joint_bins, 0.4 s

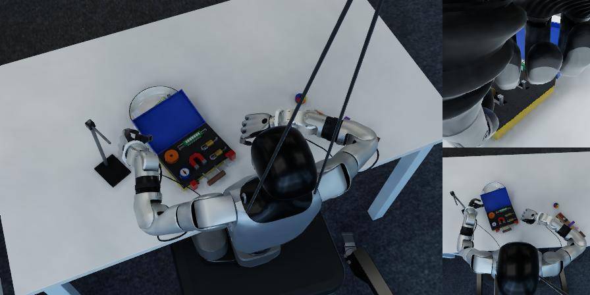R joints -39 -59 56 -16 -27 -14 24, 256 -44 87, -35 24 -91, 45 89 7, 0, tips -42 85 123, -38 98 122, -32 75 77, -47 78 73, -57 80 60. L joints -18 45 -9 1 -12 57 -10, 371 245 87, 50 -71 -49, 69 67 -27, 43, tips 11 69 134, 9 126 131, 14 82 77, 29 84 75, 42 84 66. Camera -418 243 1305, 49 -14 -86, -28 -96 0

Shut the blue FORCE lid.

129 128 128 127 128 128 128 0 128 128 128 128 128 128 128 128 128 128 128 128 128 128 128 117 117 145 176 113 122 113 121 128 128 128 128 128 128 128 128 128 128 128 128 128 128 128
